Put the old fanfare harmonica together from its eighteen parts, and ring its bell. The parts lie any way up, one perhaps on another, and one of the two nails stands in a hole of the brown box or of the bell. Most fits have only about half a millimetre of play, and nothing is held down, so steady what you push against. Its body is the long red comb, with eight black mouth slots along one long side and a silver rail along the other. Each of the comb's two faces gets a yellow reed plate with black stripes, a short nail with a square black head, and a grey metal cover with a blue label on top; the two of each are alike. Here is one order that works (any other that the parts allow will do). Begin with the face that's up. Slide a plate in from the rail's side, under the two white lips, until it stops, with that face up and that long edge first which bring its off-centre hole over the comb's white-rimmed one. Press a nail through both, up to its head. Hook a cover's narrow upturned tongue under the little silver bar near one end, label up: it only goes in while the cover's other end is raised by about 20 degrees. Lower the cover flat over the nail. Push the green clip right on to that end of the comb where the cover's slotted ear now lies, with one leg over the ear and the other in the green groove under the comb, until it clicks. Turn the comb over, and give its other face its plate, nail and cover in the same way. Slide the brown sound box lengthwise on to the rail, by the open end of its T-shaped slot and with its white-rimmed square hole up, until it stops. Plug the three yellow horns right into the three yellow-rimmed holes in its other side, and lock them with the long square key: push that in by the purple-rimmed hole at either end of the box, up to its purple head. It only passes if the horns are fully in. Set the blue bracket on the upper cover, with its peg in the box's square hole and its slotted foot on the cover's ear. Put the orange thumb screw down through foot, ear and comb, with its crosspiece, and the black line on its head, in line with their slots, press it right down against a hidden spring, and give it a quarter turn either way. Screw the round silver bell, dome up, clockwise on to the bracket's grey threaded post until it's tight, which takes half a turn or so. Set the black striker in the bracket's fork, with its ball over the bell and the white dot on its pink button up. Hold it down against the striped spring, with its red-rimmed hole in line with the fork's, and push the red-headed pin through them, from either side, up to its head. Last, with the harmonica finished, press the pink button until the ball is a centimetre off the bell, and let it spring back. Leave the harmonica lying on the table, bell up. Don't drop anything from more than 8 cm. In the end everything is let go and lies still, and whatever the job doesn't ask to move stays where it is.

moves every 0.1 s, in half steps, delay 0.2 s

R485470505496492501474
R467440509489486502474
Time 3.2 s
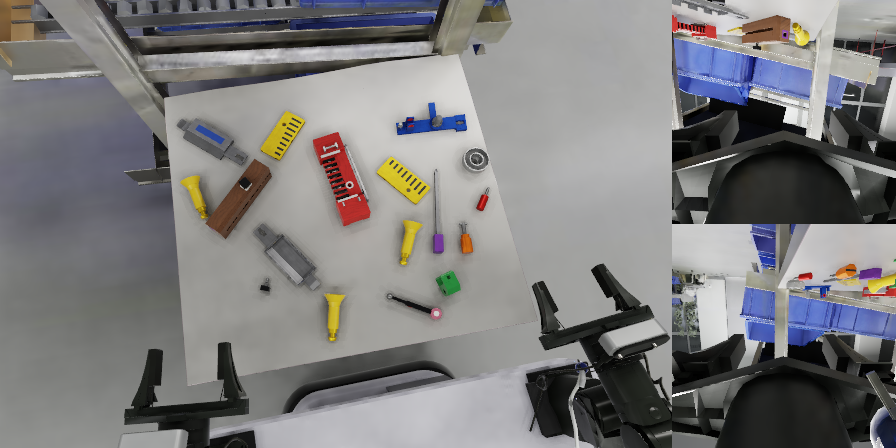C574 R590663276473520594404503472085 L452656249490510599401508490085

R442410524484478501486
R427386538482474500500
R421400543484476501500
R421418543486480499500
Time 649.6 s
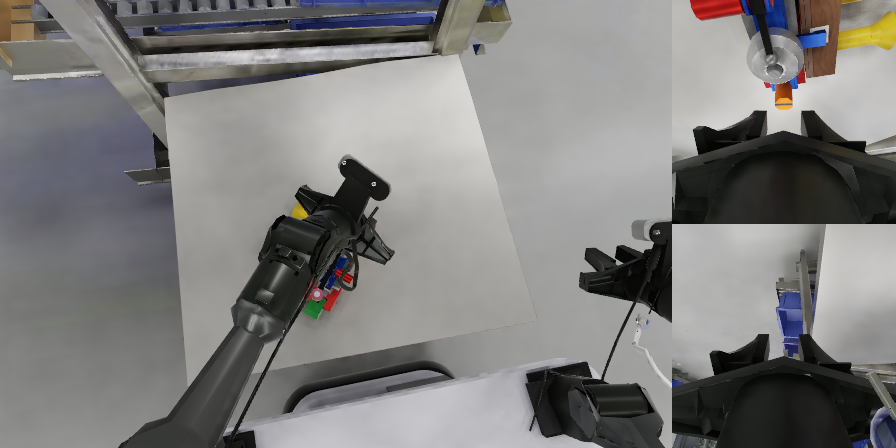C574 R599653283496582557400501491032 L512663299533584543421500561031

L498494498
hold
hold
hold
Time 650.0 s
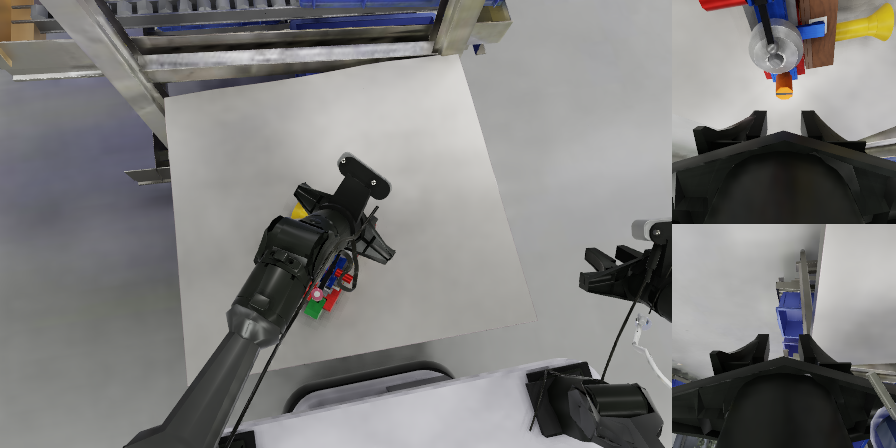C574 R599653283496582557400501491032 L512661299534584543421500561031

hold
L500512500502500498500
L500522502503500497500
L504536501
L507542497
L507536497
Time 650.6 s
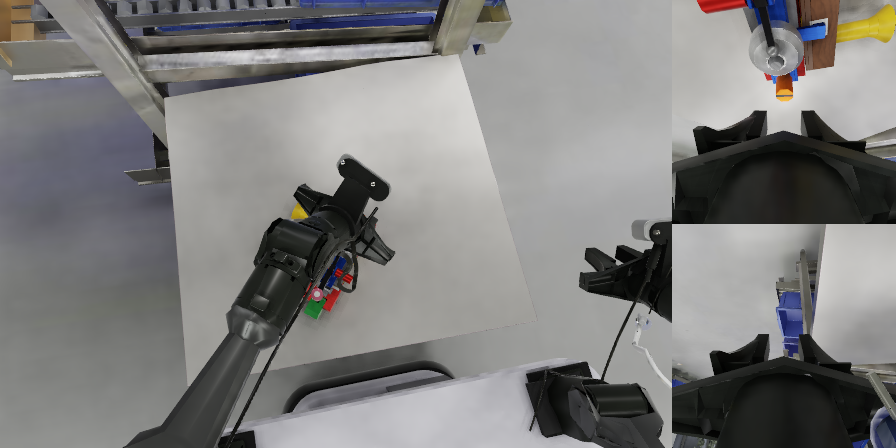C574 R599653283496582557400501491032 L512663299535583544421500561031

L506534501
L505534503
L505532503
L506534501
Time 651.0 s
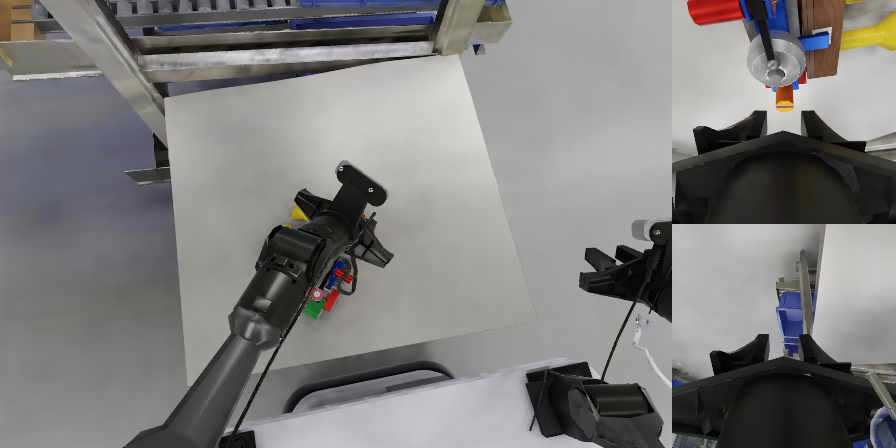C574 R599653283496582557400501491032 L512666299535582545420500560031

L506534501
L506534501
L506530499
L506526501
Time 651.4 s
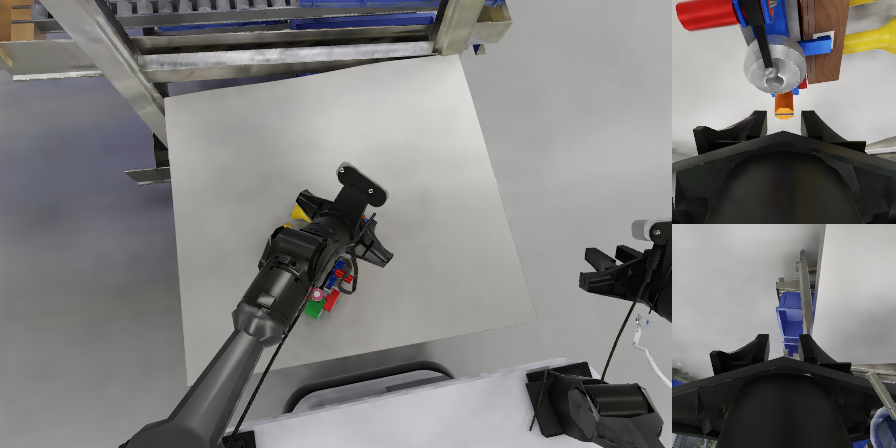C574 R599653283496582557400501491032 L512668300535582545420500560031

L503524503498500502500
L503522503
L502518500
L502514500
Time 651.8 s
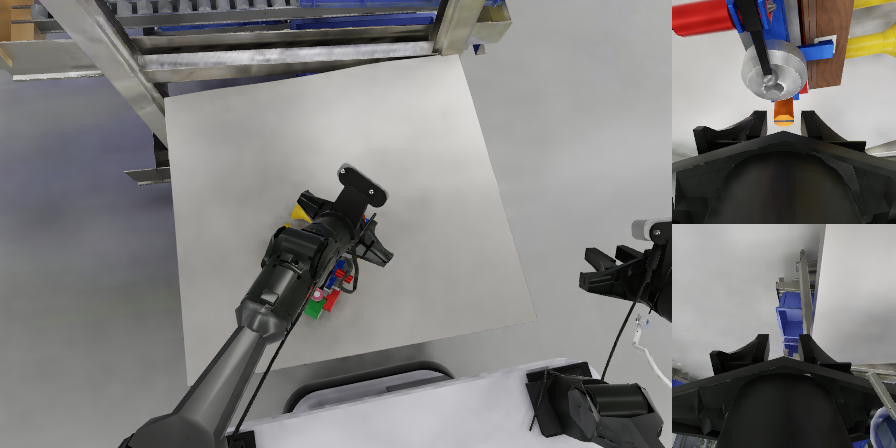C574 R599653283496582557400501491032 L512670300535582545420501560031

L504512501
L502512500
L502512500
L502510500
L502510498
